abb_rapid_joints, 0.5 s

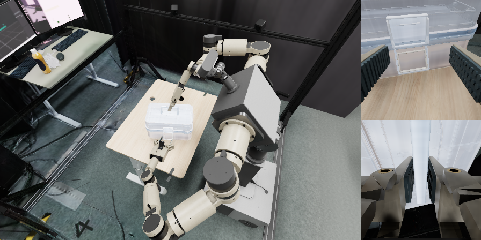R joints 37 98 13 -84 -117 -81 73, 425 -13 245, 29 36 -89, -31 91 27, 12. L joints -24 39 18 -96 5 -28 -61, 363 169 173, 11 -92 -36, -99 -12 0, 63. Camera 43 716 1166, 24 -57 -79, -92 -39 0
T_ROB_R: MoveAbsJ [37.1,98.1,13.2,-84.3,-117.3,-81.5,73.5], vmax, fine, tool0;
T_ROB_R: g_MoveTo 12.2;
T_ROB_L: MoveAbsJ [-23.8,39.4,18.3,-96.3,4.8,-27.9,-60.9], vmax, fine, tool0;
T_ROB_L: g_MoveTo 63.2;

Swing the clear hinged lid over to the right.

T_ROB_R: MoveAbsJ [28.2,96.6,12.8,-92.0,-131.8,-78.5,97.2], vmax, fine, tool0;
T_ROB_R: g_MoveTo 0.0;
T_ROB_L: MoveAbsJ [-31.5,45.7,24.9,-72.2,1.1,-52.7,-60.3], vmax, fine, tool0;
T_ROB_L: g_MoveTo 75.4;
